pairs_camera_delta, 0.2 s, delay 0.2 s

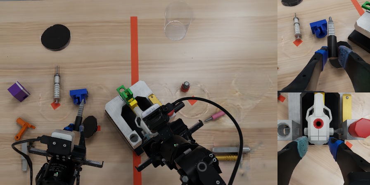R 37 92 733, -32 -19 93, 82 -55 17, 32. L -147 82 754, 16 -72 68, 98 20 -3, 15. Camera 816, 0 -30 -95

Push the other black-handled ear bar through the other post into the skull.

R: position x=+0 y=+0 z=+0 grip=-32 | L: position x=+27 y=+20 z=-14 rotation rx=+0.0 ry=+4.2 rz=+16.1 grip=-15
